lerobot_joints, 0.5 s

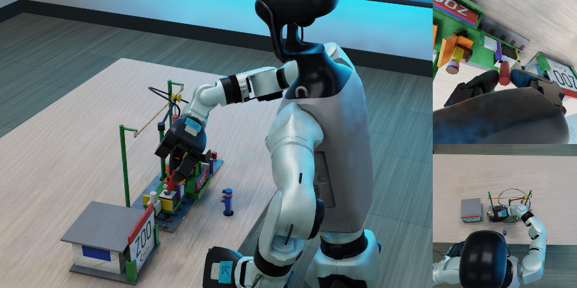R joints -69 -30 56 32 -94 -45 -53, 291 23 106, 31 33 -89, -60 80 9, 15, tips -10 71 124, -9 93 122, -47 42 56. L joints 39 76 -27 -9 -4 -32 39, 62 184 60, -6 -82 -57, 100 -7 0, 30, tips 11 60 126, 12 98 130, 46 40 54. Camera -291 1056 861, 37 -79 -50, -91 -42 0
{"right_j1.pos": -68.8, "right_j2.pos": -29.6, "right_j3.pos": 56.4, "right_j4.pos": 31.9, "right_j5.pos": -94.3, "right_j6.pos": -44.6, "right_j7.pos": -53.3, "right_grip.pos": 15, "right_thumb_x.pos": -10.0, "right_thumb_y.pos": 71.2, "right_thumb_z.pos": 124.5, "right_index_x.pos": -9.0, "right_index_y.pos": 93.1, "right_index_z.pos": 122.4, "right_middle_x.pos": -46.9, "right_middle_y.pos": 42.4, "right_middle_z.pos": 55.7, "left_j1.pos": 39.2, "left_j2.pos": 75.7, "left_j3.pos": -26.9, "left_j4.pos": -8.7, "left_j5.pos": -3.7, "left_j6.pos": -32.1, "left_j7.pos": 38.9, "left_grip.pos": 32, "left_thumb_x.pos": 11.4, "left_thumb_y.pos": 60.2, "left_thumb_z.pos": 126.4, "left_index_x.pos": 11.7, "left_index_y.pos": 98.1, "left_index_z.pos": 129.8, "left_middle_x.pos": 45.7, "left_middle_y.pos": 39.5, "left_middle_z.pos": 54.3}

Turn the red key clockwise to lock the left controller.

{"right_j1.pos": -82.1, "right_j2.pos": -17.1, "right_j3.pos": 57.3, "right_j4.pos": 53.6, "right_j5.pos": -89.7, "right_j6.pos": -59.1, "right_j7.pos": -43.3, "right_grip.pos": 0, "right_thumb_x.pos": -10.1, "right_thumb_y.pos": 70.3, "right_thumb_z.pos": 124.7, "right_index_x.pos": -9.0, "right_index_y.pos": 93.1, "right_index_z.pos": 122.4, "right_middle_x.pos": -46.9, "right_middle_y.pos": 42.4, "right_middle_z.pos": 55.6, "left_j1.pos": 39.2, "left_j2.pos": 75.7, "left_j3.pos": -26.9, "left_j4.pos": -8.7, "left_j5.pos": -3.7, "left_j6.pos": -32.1, "left_j7.pos": 38.9, "left_grip.pos": 38, "left_thumb_x.pos": 11.3, "left_thumb_y.pos": 60.4, "left_thumb_z.pos": 126.4, "left_index_x.pos": 11.5, "left_index_y.pos": 97.6, "left_index_z.pos": 129.7, "left_middle_x.pos": 45.7, "left_middle_y.pos": 39.5, "left_middle_z.pos": 54.2}
